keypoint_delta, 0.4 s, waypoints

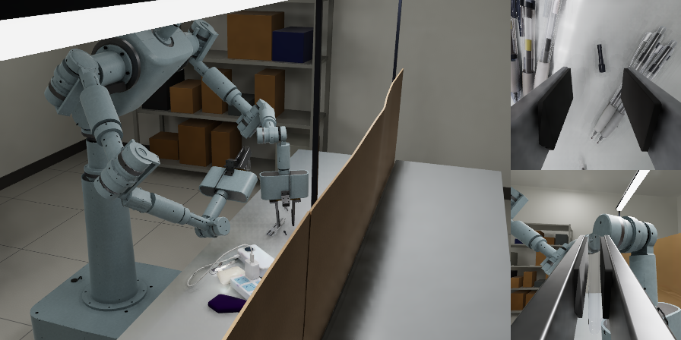R -30 567 1708, 38 -47 80, 90 -1 -44, 9. L 101 830 1768, 4 100 0, -100 4 -4, 42. Camera 867, 0 34 94, 100 0 0

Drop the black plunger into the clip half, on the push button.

R500500500506500498495500503 L501500496495498498486503508
